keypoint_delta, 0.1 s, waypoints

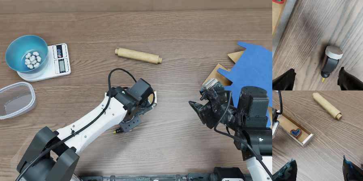R 185 683 230, -55 58 60, 75 2 66, 49. L -48 827 203, -5 100 7, 53 8 -84, 47. Camera 900, -1 93 36, 100 1 0

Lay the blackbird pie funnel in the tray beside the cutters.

R500499500497500498504501502 L491509492497497477513505496
